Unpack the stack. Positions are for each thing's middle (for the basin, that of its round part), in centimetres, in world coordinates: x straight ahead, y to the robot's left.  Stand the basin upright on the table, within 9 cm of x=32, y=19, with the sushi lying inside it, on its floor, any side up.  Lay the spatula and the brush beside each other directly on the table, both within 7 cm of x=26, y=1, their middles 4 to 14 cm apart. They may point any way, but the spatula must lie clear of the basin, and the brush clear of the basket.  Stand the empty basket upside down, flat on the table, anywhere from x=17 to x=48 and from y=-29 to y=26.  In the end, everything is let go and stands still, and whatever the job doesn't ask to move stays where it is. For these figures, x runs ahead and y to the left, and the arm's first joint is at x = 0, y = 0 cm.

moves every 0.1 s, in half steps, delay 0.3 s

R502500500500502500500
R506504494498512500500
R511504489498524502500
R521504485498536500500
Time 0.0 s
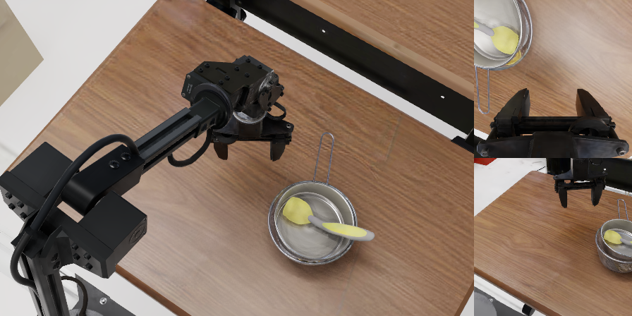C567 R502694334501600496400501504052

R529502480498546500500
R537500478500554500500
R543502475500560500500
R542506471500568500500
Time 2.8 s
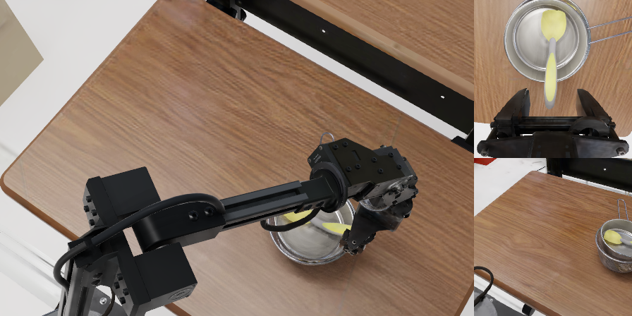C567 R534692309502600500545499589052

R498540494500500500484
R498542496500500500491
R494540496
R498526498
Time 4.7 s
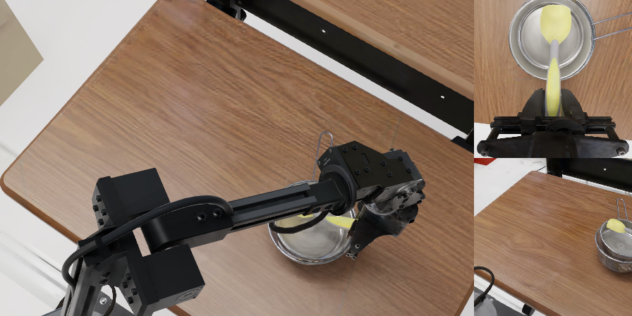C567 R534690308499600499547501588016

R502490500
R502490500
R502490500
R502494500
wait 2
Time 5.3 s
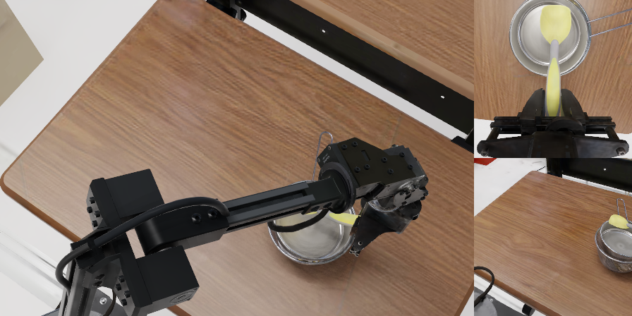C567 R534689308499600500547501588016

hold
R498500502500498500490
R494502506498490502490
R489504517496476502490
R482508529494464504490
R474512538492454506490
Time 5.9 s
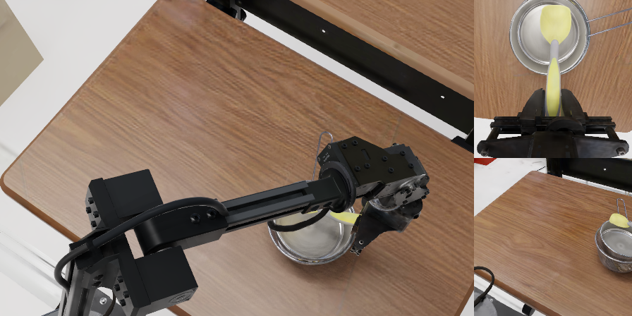C567 R534689308499600499545501589016

R469516546488444507490
R463518548486436507490
R457518551486428509490
R451522553485424511490
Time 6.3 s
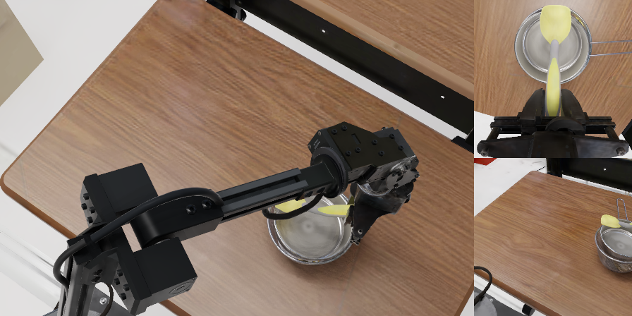C567 R531689313498600496517505598016

R447522553483420511490
R443522551481418513490
R441520552481416515490
R441522550481414515490
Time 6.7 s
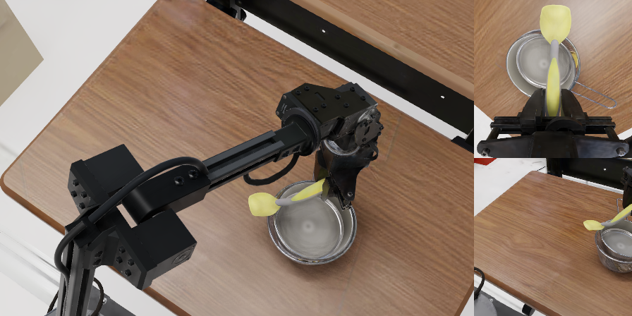C567 R522691323498599485464513592016

R441520546481416515490
R438518544479418515490
R440516540479420513490
R442516535479424513490
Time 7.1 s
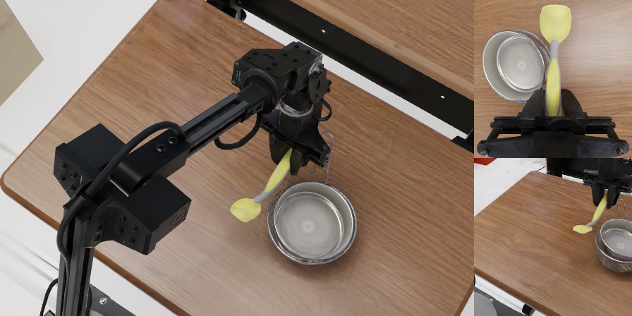C567 R510694332502595470413516546016

R444514531479430513490
R447514527481436513490
R453512523483444511490
R459510518482452507490
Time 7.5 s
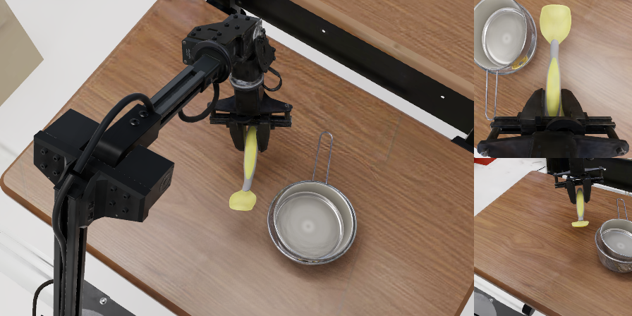C567 R500696338510592462401511500016

R469508514486460505490
R477508511488472505490
R484508507492482502490
R492508504496490500490
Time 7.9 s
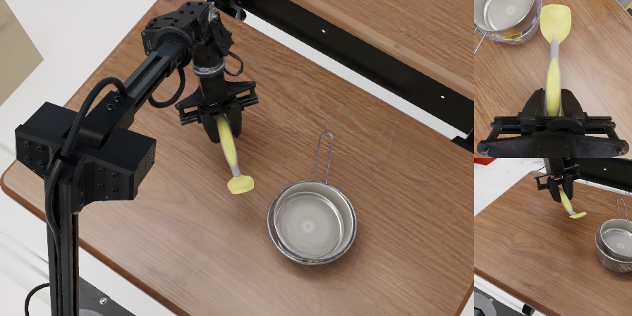C567 R492697342518588457407502464016

R496506502
R496506502
R498506500
R498506500
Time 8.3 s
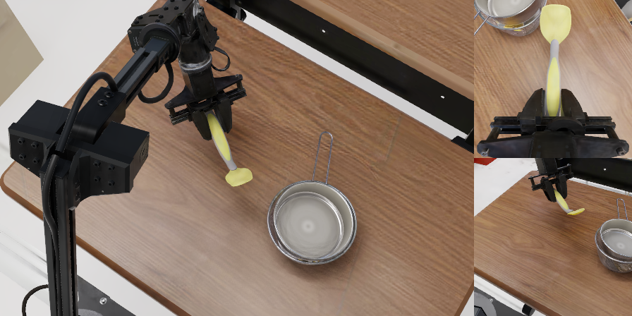C567 R491697342520588456409500460016

R496504502
R498504500
hold
hold
hold
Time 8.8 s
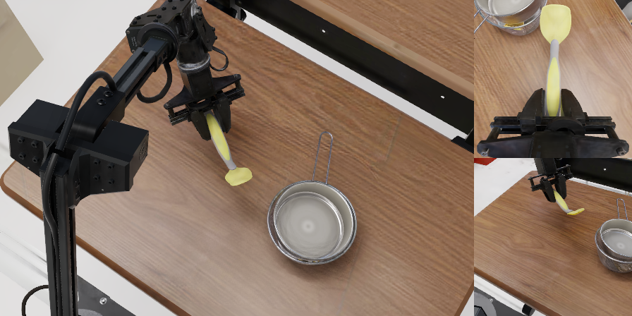C567 R491697342520587456409500458016

R500530498
R498560498
R498576496
R498556492
R498548494
R498550498
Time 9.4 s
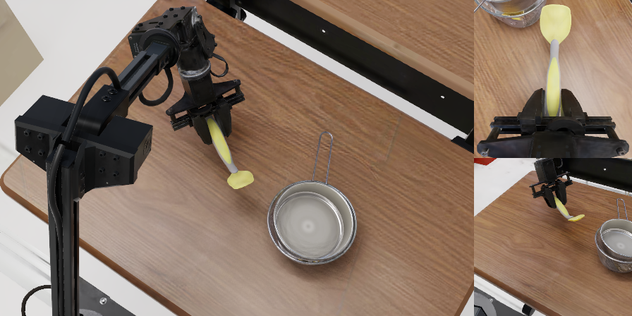C567 R491707343521587456410499457016

R498540496
R500524494
R500510498500502500517
R500504498500502500517
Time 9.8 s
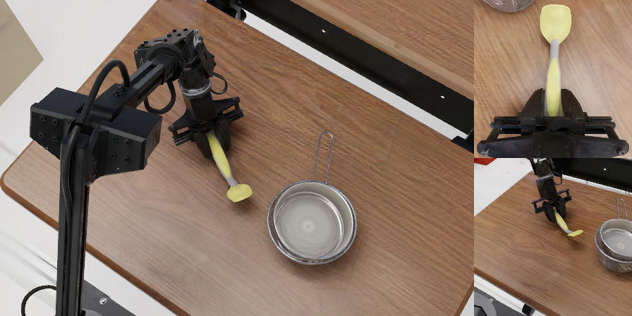C567 R491715343520587456410499457016

R500504498500502500513
R500504496
R500502496
hold
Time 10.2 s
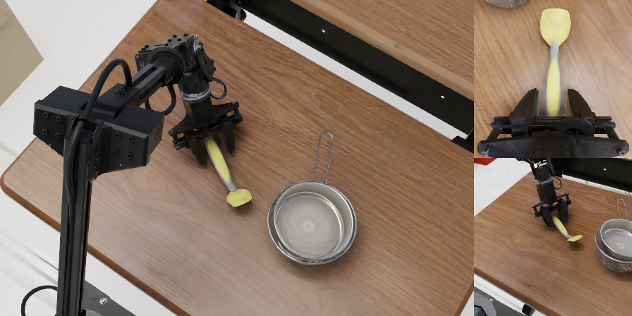C567 R491716343521587456410499456031

hold
R500476500
R498450504
R500420506
R500398508
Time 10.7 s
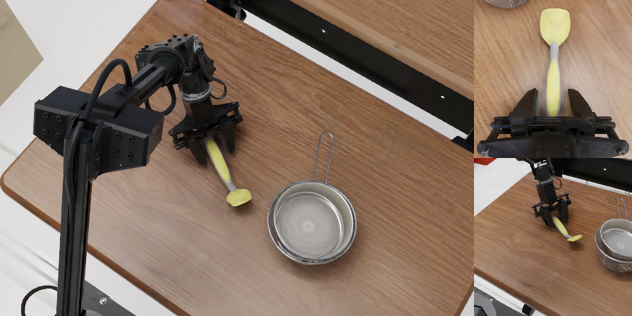C567 R491716343521587456410499457031

R503428510506500498500
R502470508506500500500
R498490504
R498492504
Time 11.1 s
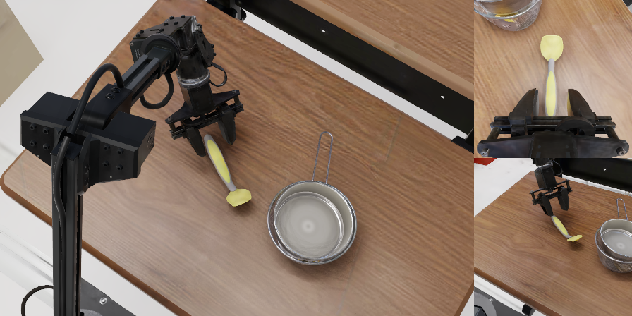C567 R491702342521586454409500458031

R500492504
R500490502
R498494504
hold
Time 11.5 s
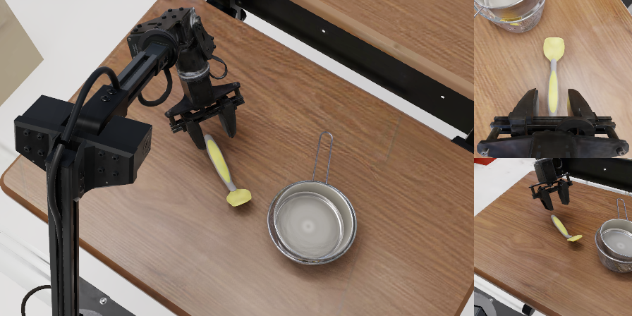C567 R491702342521586454410500457031

hold
hold
hold
R508498494502502502500
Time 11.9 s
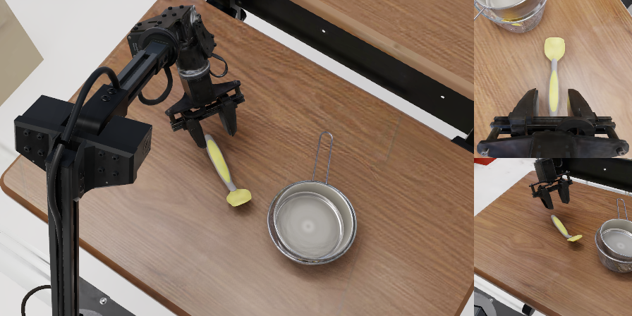C567 R491701342522586454410500457031

R525494475511506511500
R543492449519512521500
R562486422529518522500
R569484404537524520500
R562480396541526516500
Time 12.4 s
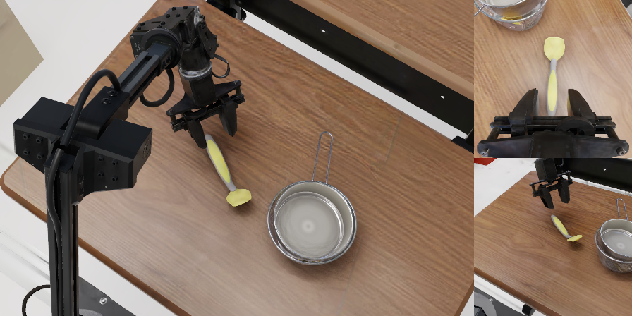C567 R495700337511592462410494458031

R550480397540526506500
R539482406536526498500
R526486424528522494500
R515492449518516495500
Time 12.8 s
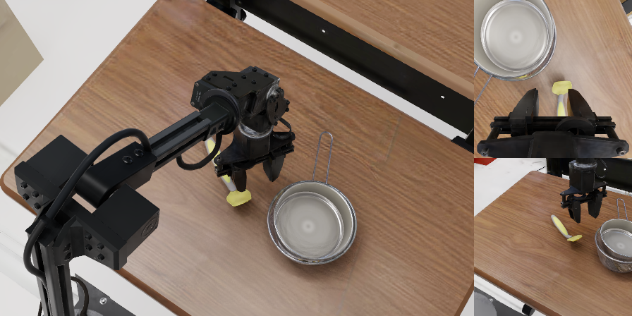C567 R506697321498599485406493466031

R507498476508508498500
R501502490
R498504496
R498504494
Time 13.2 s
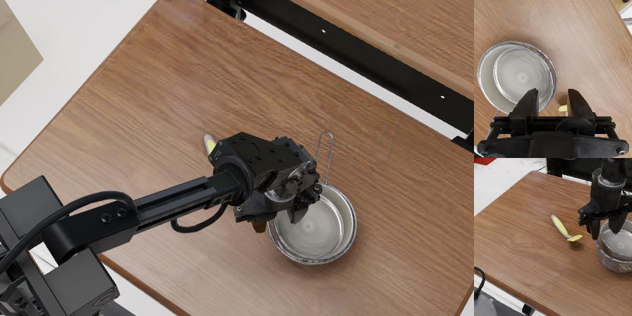C567 R509694311500600499403499474031

R502502496
hold
hold
hold
hold
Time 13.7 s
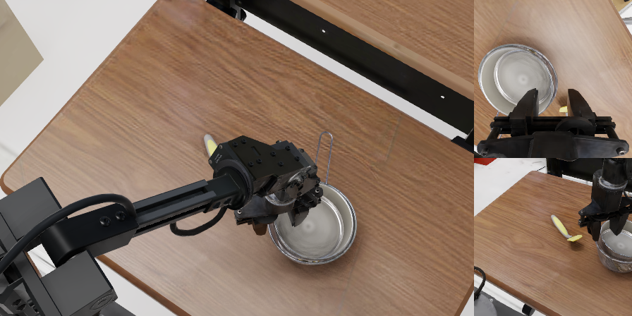C567 R509695311500600499403500475031

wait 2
R500522498
R500546498
R498544498
R496534496
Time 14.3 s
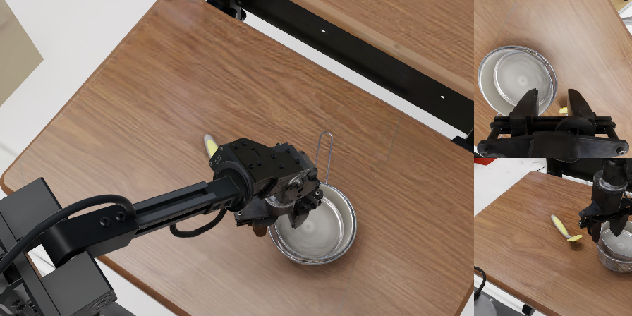C567 R510696311502600501403502475031

R496518498498500502468
R498508498498502502468
R500504500498500502482
R500504500498500502495
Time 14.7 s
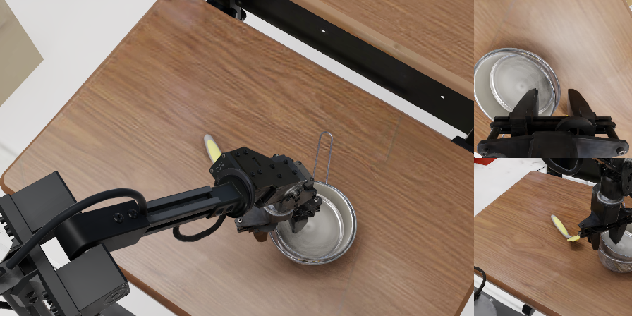C567 R510701311502600501403502475018

R498504500498500502495
R498504500498500502495
R500482502
R506458504
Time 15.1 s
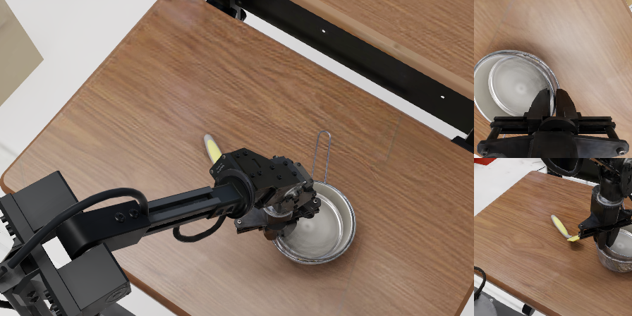C567 R509701311502600500403502476006

R504436502
R506422504
R508442504504500492495
R508474504504500494495
R504490502
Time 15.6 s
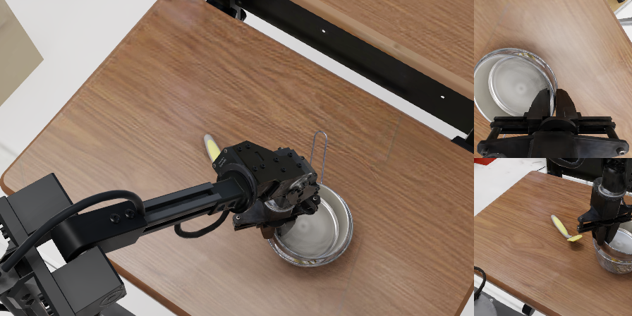C567 R508694310497600497403496475006

R504490500
R504492500
R504492502
R504492500
R502494500
hold
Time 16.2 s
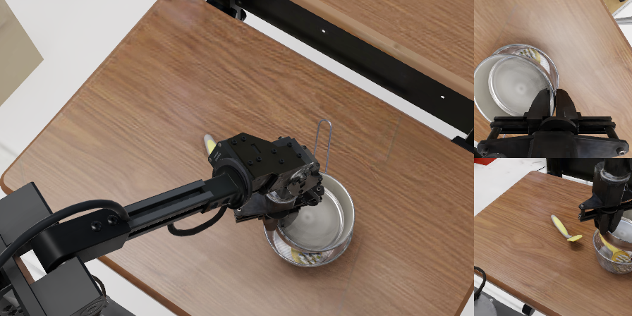C567 R509691311499600499403498475006

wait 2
R498500506500498498495
R493504522500492498495
R483508545498486496495
R468514568498478494495
R453520587498470492495
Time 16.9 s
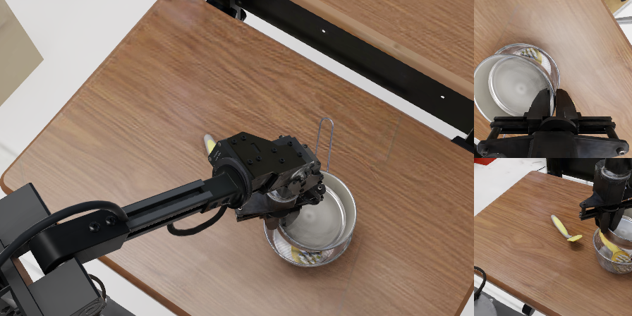C567 R509690311499600499403499475006

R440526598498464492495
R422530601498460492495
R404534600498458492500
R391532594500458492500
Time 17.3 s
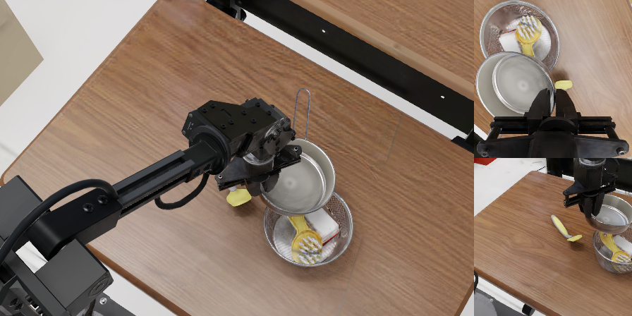C567 R501691326505600500408504461000

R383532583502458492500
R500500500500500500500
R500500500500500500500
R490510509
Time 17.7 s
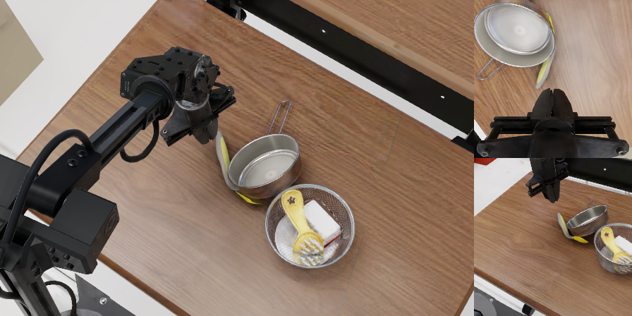C567 R482696345510599503422510439000

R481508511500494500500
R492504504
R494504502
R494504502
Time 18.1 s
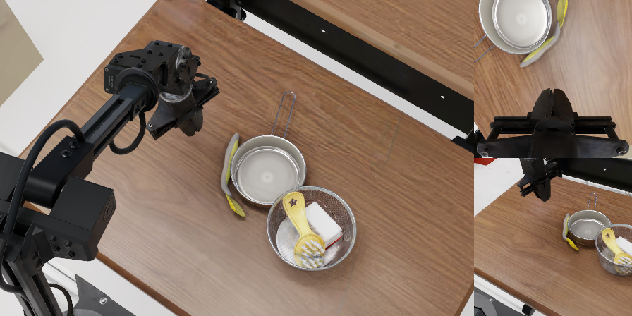C567 R483696344510599502421510440000

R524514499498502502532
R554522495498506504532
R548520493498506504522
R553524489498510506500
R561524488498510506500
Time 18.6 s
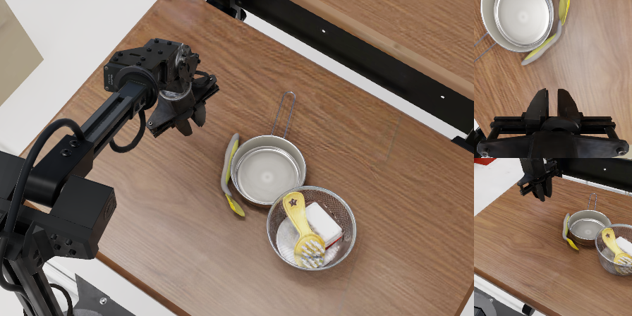C567 R486697345511599503421510439027

R567528488498512508500
R569528488498512508500
R565528488498510508500
R557526487498510506500
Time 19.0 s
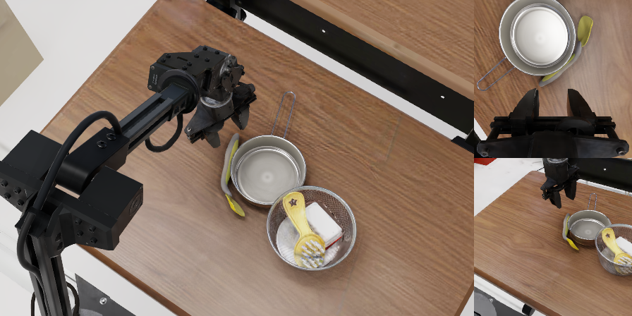C567 R500701343507600502417507444031

R543520489498508506500
R533518490498506506500
R528516492498506506500
R521516491496504506500
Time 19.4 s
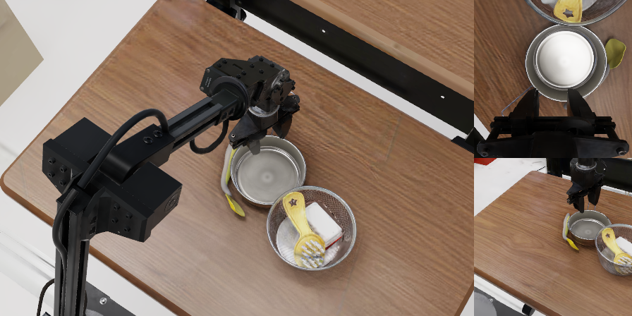C567 R510705343505600502414505449031

R519512491498504504500
R516510493
R514510493498502504500
R514510493498504506500
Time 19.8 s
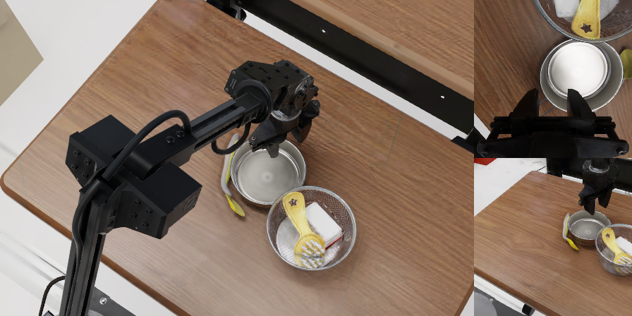C567 R514706342504600501413504450031

R512512493498504506500
R510510493
R504508494
R500504496
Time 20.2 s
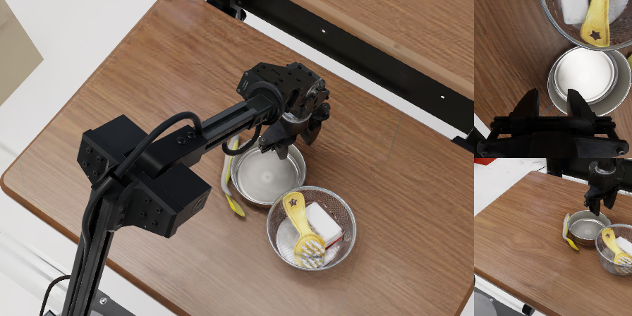C567 R517707342503600501412503452031

R498506496
R498506496
R500504496
R500502496
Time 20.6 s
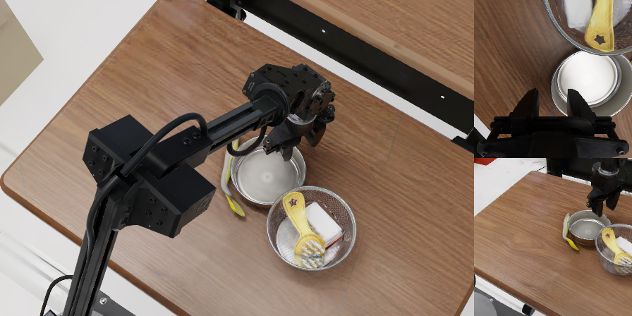C567 R518707341502600501412503452031

hold
hold
hold
R498522498
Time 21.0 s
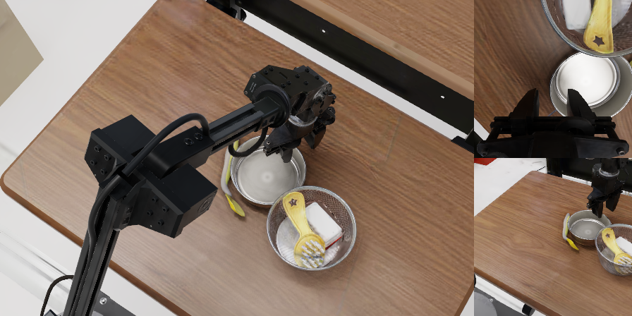C567 R518708341502600501412502452031

R498540496
R496540496
R496530496
R496518496498500500469
R498506498500500500469
R498502498500500500483
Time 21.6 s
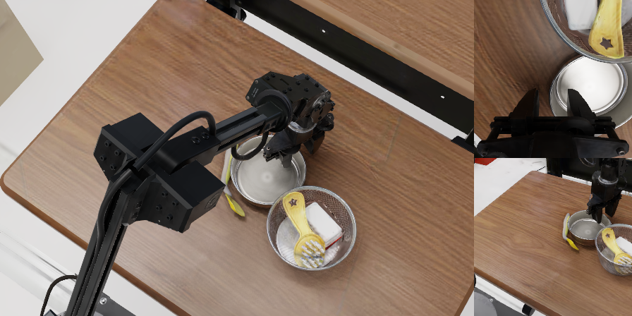C567 R518713341501600501412501452031

R498506500500500500491
R498504498500500500491
R498504498500500498491
R499486512
